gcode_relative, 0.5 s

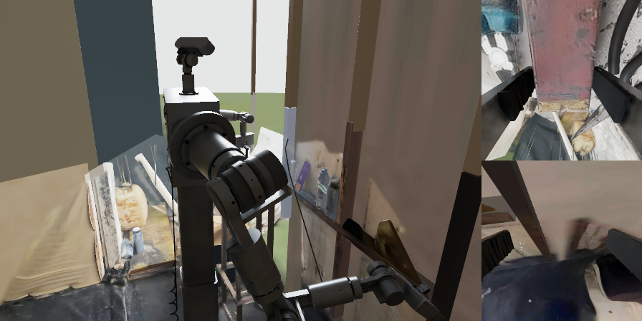R 722 -502 -12, 77 1 -64, 1 -100 0, 96. L 436 977 31, 0 0 -100, -91 -42 0, 55. Base. Head 38 40. Camera -104 -1251 846, 21 91 -34, 97 -23 0

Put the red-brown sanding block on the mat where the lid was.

T2 G91 G1 X0.1 Y-0.5 Z4.3 A0.0 B0.0 C0.0 S14.2
